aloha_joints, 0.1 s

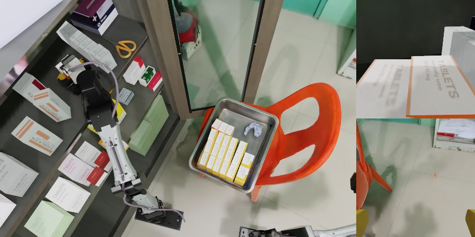R joints -64 91 94 -61 -49 -48, 275 -498 299, 84 3 -54, 2 -100 -3, 94. L joints 32 104 130 -31 -28 -1, 377 557 518, 49 87 -6, 87 -50 -2, 54. Camera -19 -5 1251, 36 19 -91, 23 -97 -11
[0.554, 1.810, 2.271, -0.536, -0.491, -0.019, 0.58, -1.113, 1.585, 1.645, -1.066, -0.862, -0.838, 1.00]

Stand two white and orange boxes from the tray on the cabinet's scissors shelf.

[0.561, 1.828, 2.271, -0.524, -0.493, -0.024, 0.52, -1.113, 1.585, 1.645, -1.066, -0.862, -0.838, 1.00]
